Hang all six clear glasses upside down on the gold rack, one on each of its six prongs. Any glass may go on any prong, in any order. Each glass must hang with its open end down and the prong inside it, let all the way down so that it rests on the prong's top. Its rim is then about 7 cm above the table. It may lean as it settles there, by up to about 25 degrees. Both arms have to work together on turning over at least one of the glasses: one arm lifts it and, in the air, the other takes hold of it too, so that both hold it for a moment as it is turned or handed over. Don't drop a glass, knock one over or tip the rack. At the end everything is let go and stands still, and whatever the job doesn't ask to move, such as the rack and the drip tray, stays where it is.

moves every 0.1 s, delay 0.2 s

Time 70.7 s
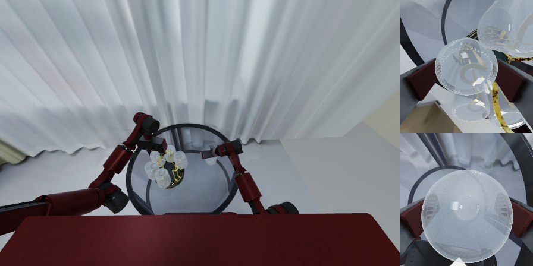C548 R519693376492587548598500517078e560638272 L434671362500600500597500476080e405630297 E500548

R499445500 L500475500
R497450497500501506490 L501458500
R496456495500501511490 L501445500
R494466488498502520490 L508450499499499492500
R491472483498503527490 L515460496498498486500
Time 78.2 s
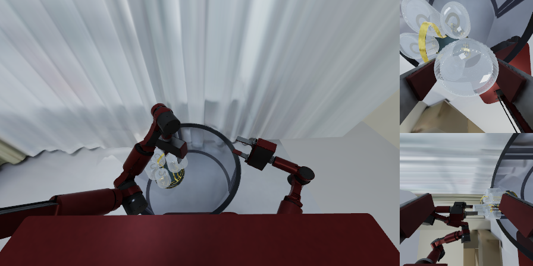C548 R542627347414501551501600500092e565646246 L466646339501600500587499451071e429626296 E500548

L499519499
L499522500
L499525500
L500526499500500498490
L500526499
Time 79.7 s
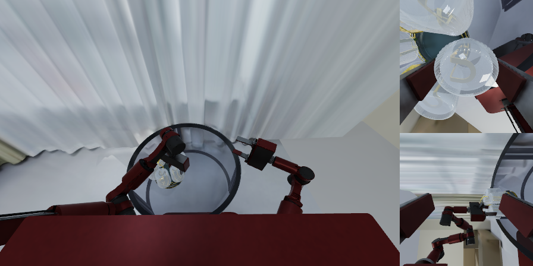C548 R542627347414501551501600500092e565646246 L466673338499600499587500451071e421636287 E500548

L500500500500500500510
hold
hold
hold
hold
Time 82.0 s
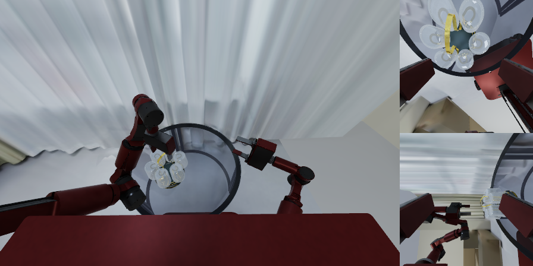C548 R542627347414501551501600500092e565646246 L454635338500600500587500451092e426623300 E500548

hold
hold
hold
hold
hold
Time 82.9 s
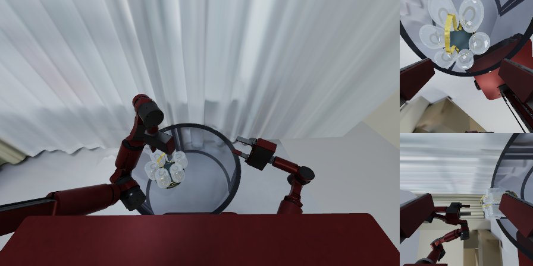C548 R542627347414501551501600500092e565646246 L454635338500600500587500451092e426623300 E500548

done
